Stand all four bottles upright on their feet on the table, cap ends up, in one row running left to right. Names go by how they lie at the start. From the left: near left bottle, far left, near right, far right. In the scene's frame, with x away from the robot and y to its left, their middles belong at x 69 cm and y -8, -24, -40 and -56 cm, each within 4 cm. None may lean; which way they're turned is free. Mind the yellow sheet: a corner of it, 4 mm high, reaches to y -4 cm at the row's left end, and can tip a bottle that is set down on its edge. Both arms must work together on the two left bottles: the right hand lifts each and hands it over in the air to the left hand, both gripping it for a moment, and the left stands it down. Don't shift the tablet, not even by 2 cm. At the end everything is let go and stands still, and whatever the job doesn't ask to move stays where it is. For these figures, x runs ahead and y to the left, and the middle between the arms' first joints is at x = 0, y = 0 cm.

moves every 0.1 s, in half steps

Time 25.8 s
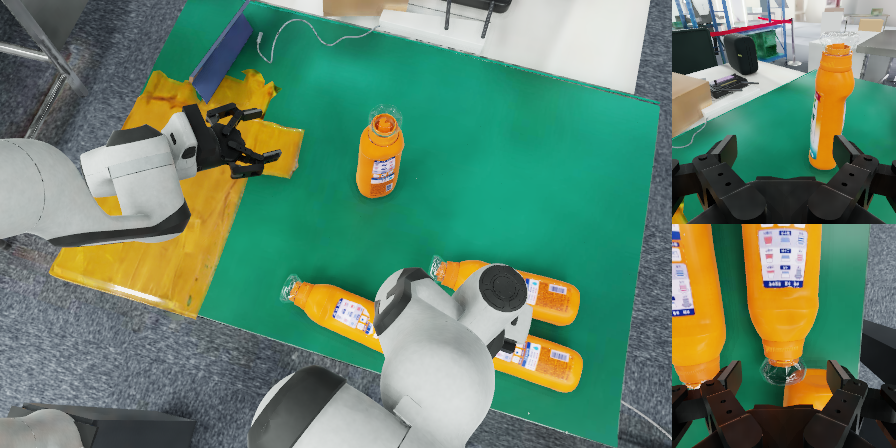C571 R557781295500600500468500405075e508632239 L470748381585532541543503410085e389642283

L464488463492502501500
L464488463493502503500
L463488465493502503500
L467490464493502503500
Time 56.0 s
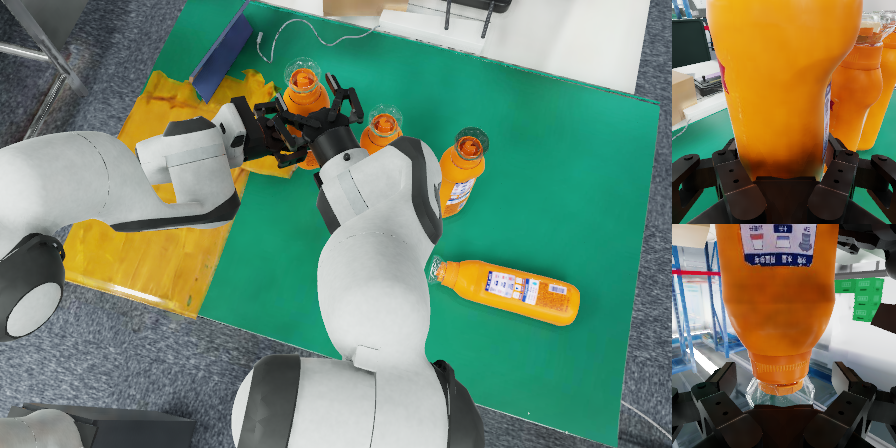C571 R485718389457500590410500457085e506636249 L489758389586533540543498410064e400656293

R538508444 L503574492503502501490
R546506426499500498500 L504588494
R546504420 L506580500506502500490
R548504415491492493500 L508566503507502497490
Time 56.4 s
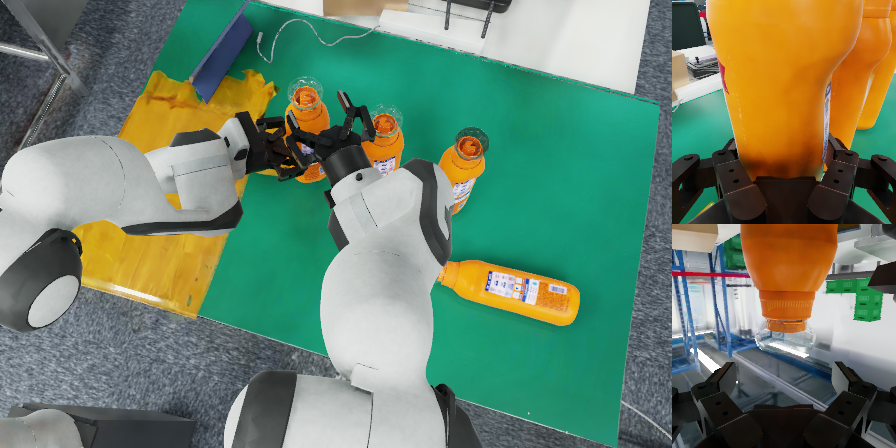C571 R491720380457500590410500457085e504633244 L488771387585536538542497409064e402661296

R549504412483486489500 L508552505509500496490
R538500434485486489500 L509530507509500495490
R544500438480484486500 L509520507509500495490
R544506438474478482500 L509514507509500495490
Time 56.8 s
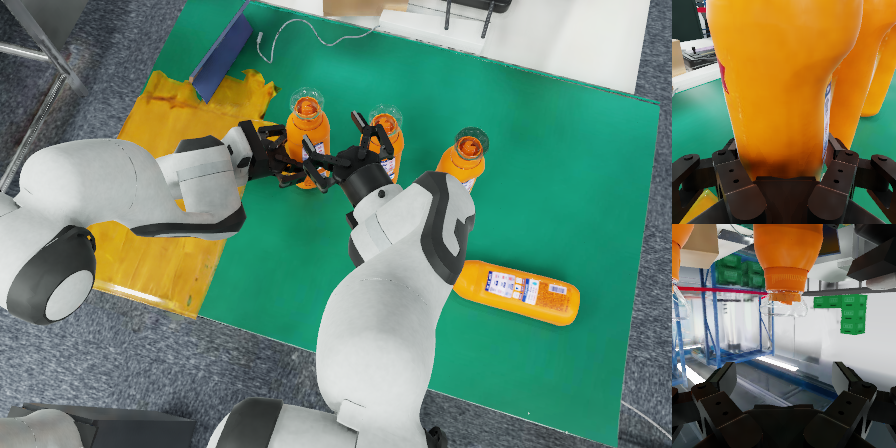C571 R497720369450510586413500450085e501630237 L488778387585537538542498409064e403666299

R554516434467474476500 L509508507509500495490
R564520432464474473500 L508510505509500495490
R569526435463474471500 L508510503507500495490
R568530437464474469500 L508512503507500495490
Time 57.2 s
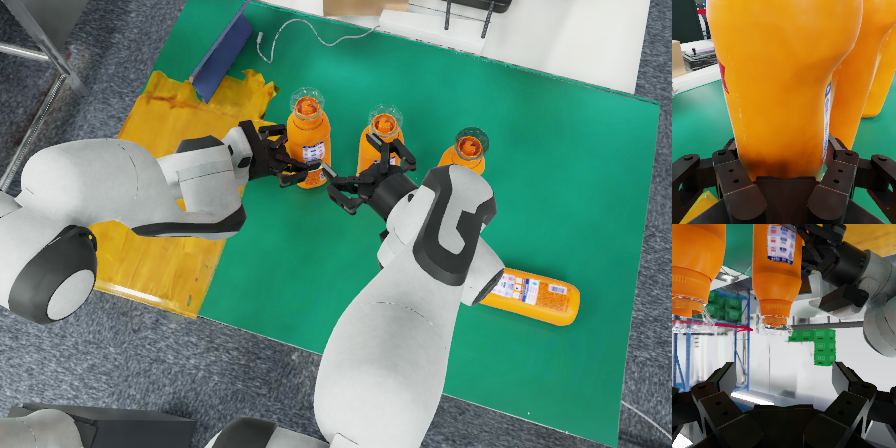C571 R504723358440532574422500437085e499627232 L488778387585536538542498409064e403666299

R568536443465474466500 L508512503507500497490
R571538451465474466500 L508512503507500497490
R573544456467474466500 L508512503507500497490
R577546459469474465500 L506512504507500495490
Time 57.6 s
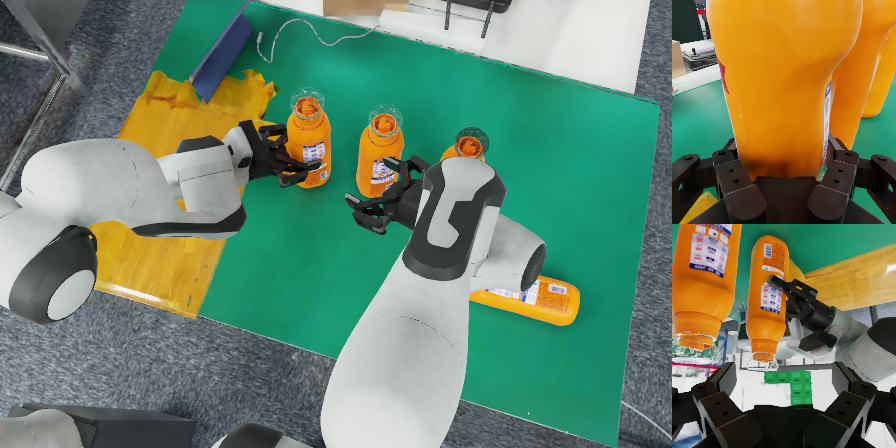C571 R513728348438554557432500427085e499627230 L488778387585536538542498409064e403666299

R578552463473474463495 L505510502507500495521
R579560465474474465495 L505508502507500495521
R579568471475474464500 L505504502507500497521
R580574475475474464500 L504502500507500495514
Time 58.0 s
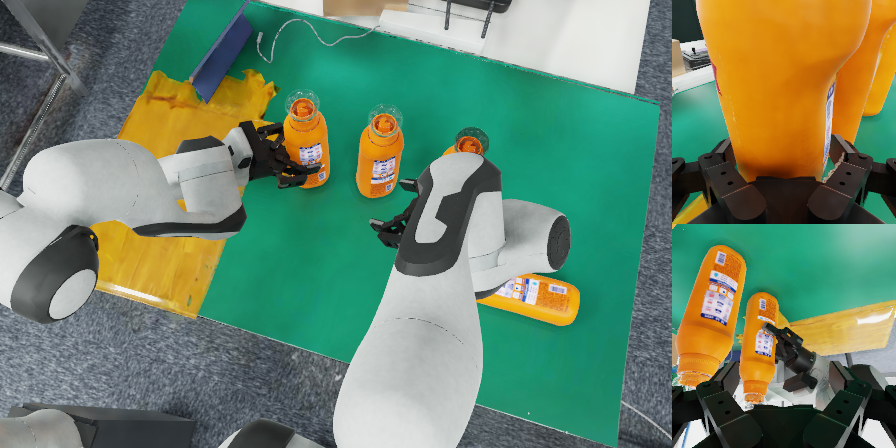C571 R523735339444572540442500418080e500627230 L488779387585536538542498409082e403667299

R563560491484480474500 L504496500507500495506
R562562495485482473500 L495488498507500495500
R564568492485480472500 L484484493507500495500
R555558498489484476500 L484484491507500495500
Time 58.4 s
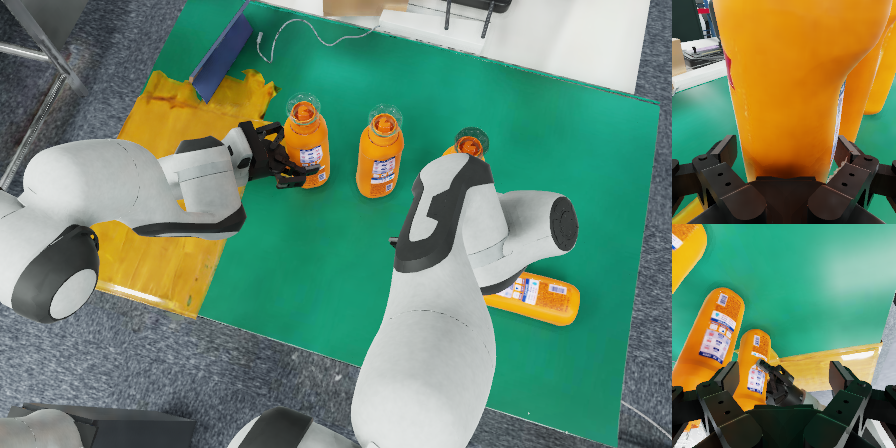C571 R530743334451583528450500413080e503628232 L487780388585536539542499409085e403667299

R558564499488482475496 L463474478507500495500
R563572497487482471500 L444464466507500495500
R558566499489484472500 L440460461507500495500
R560574500489484472500 L428450453506500493500
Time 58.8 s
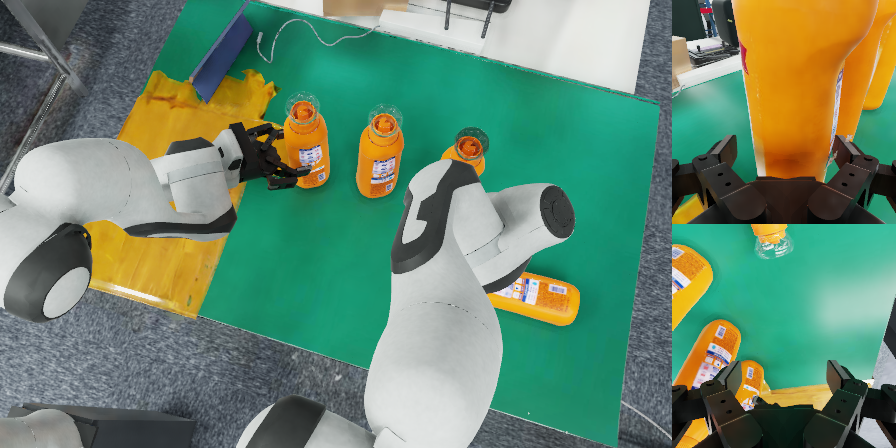C571 R537750330461590518457500410075e506630235 L482779387584537539542499409085e401664299

R562580499488482470500 L421442447506500493500
R559580498489482472500 L423444446506502493500
R562586499488484470500 L424444444507502495500
R564592499488484470500 L426444441505504496500
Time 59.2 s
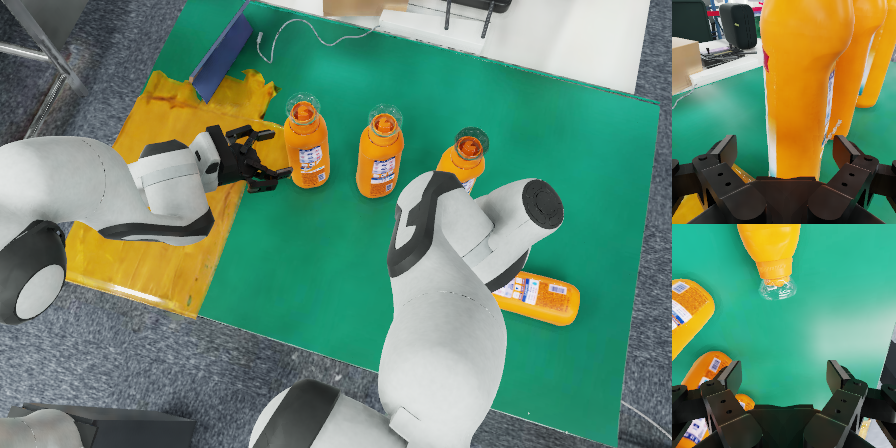C571 R545759327474596510463500407075e509632238 L472775384584536540544499410085e397657296

R562590499490484469500 L431446439505504496500
R556588500491486471500 L444452445505504496500
R550582502492488475500 L458458452507504495500
R542574503494490479500 L471464458507504495500
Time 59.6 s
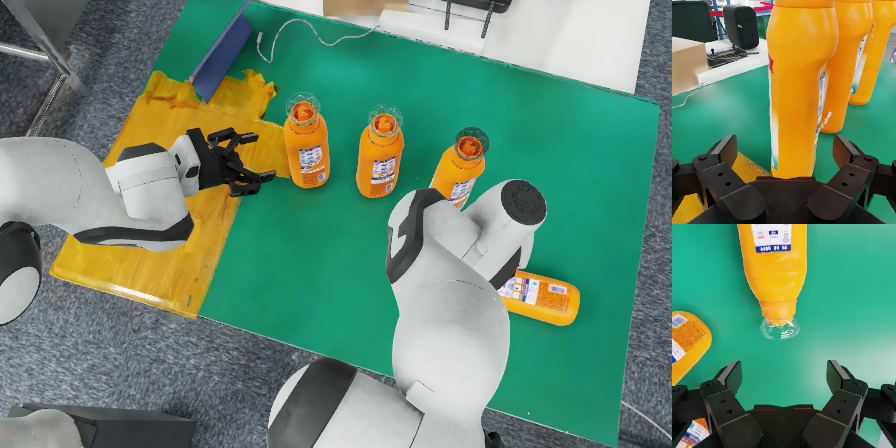C571 R552769325487599504468500405075e512635243 L465771380584536541544499410085e393652293

R536564503495492483500 L478470461507506495500
R532556505496492484500 L482474464507506495500
R526546505497492486500 L483476468507504495500
R524540506498494488500 L485476472507504495500
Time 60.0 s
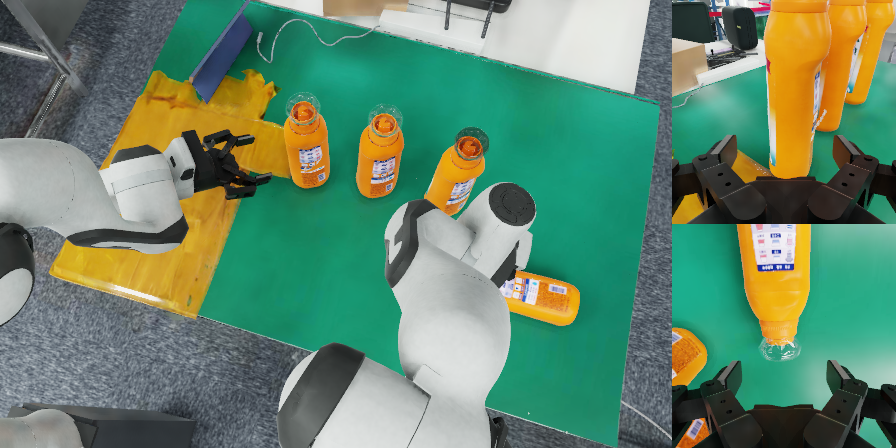C571 R556775324494600502470500404075e514637246 L463771378584536540544499410085e392651292

R520538507498494490500 L488476475507504495500
R520538507498494490500 L491476476507504495500
R520538507498494490500 L491478476507504495500
R521540505498494490500 L492478475507504495500
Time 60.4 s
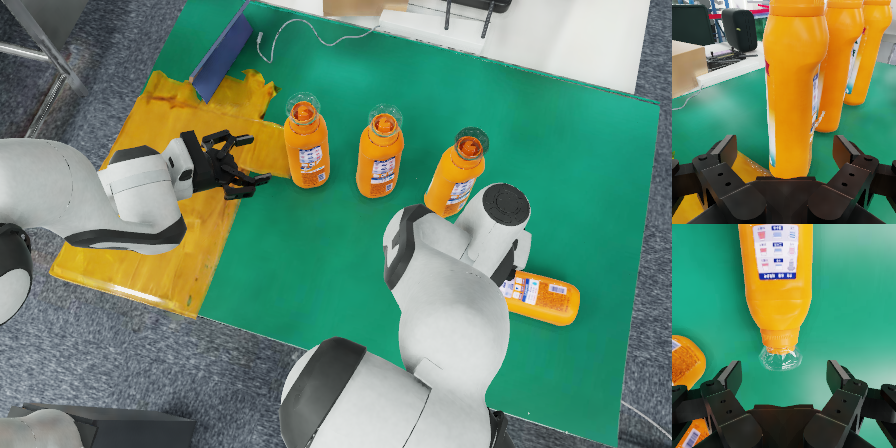C571 R558777324497600501471500404075e514638248 L463769378585535540543500410085e391650292

R517536506497494493500 L491482478505504496500
R514532508498494494500 L493488481
R512528508 L496494489
R511524511 L500498496
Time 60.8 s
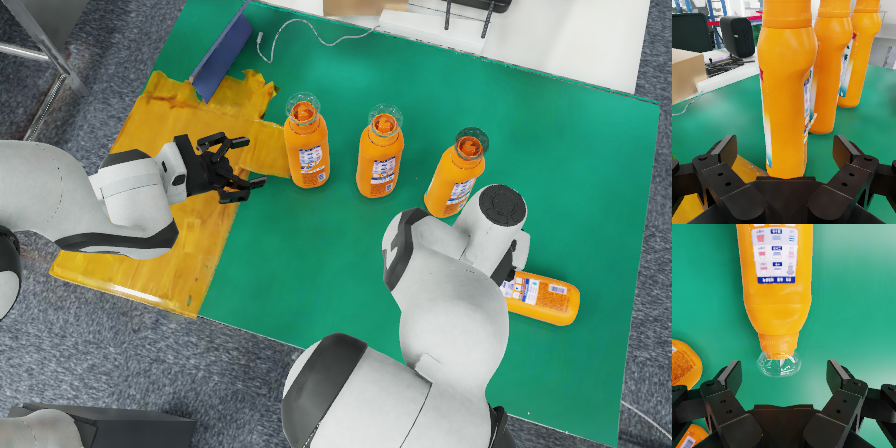C571 R558778324499600500472499404075e515639249 L462767375586533540542501409085e390648290

R511522511 L504502499
R511522511 L505504502
R510520509 L503504503
R508516510 L501504504
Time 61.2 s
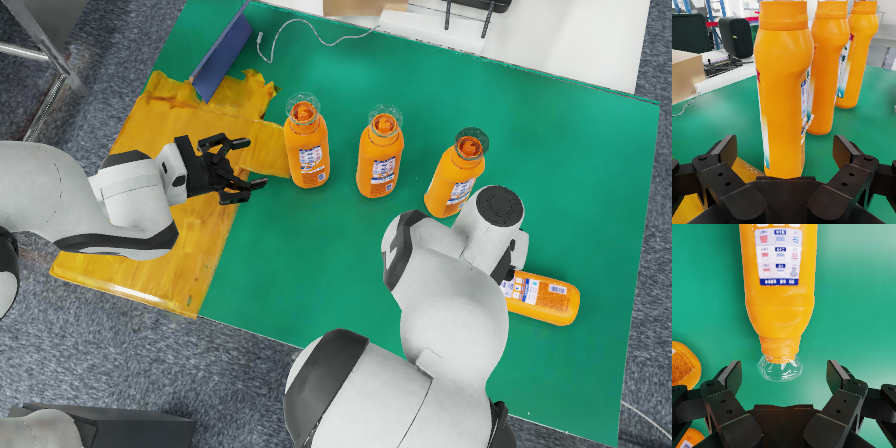C571 R559780324500600500474500404075e515640250 L462767375586533539542501409085e390648290

R507510508 L500506506
R505502507 L500506506
R503498503 L501506504
R500494500 L501504504
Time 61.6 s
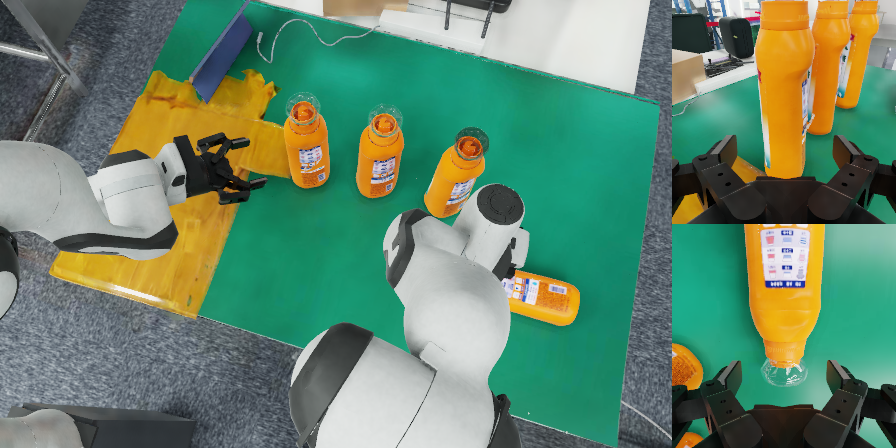C571 R560782325500600500474500403075e516641251 L462767375586533540542501409085e390648290

R499496498 L503504503
R499496496 L503504503
R498496494 L503504503
R496496495 L501504504
R496496495 L501504504
R496496495 L501504504
R498496494 L501504504
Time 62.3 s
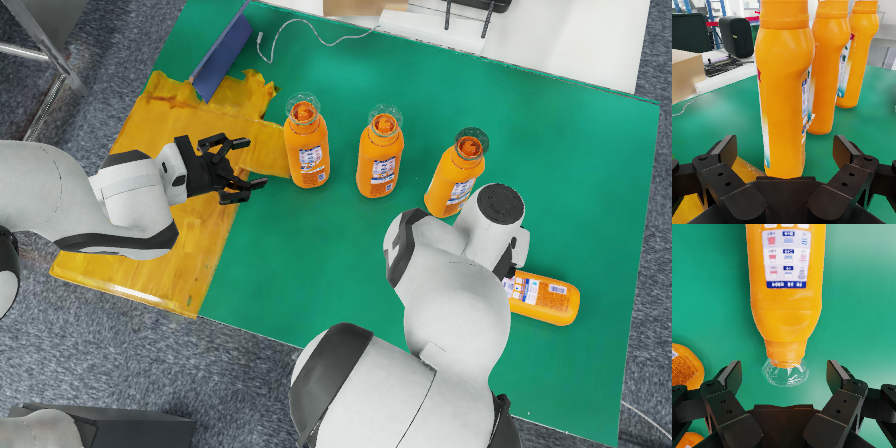C571 R560782326500600500474500403075e516641251 L462767375586533539542501409085e390648290

R496496495 L501502504
R496496495
R496496495
R496498495
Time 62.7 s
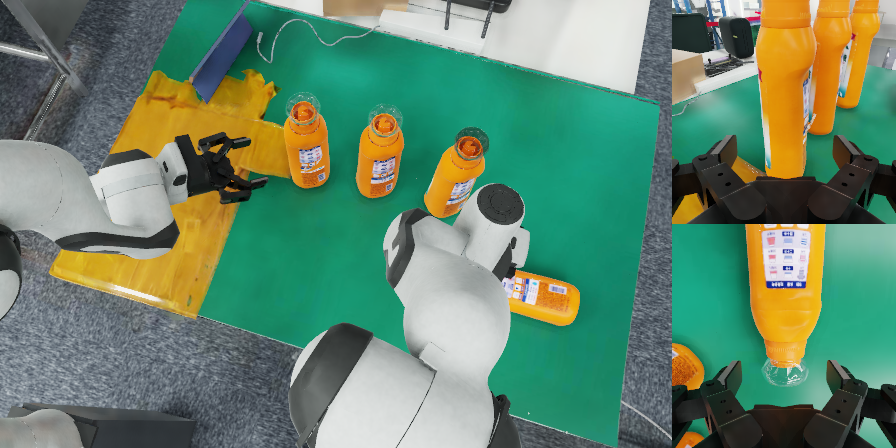C571 R560781325500600500474500403075e516641251 L462768375586533539542501409085e390648291

R499498496
hold
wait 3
R501520502
R503540503
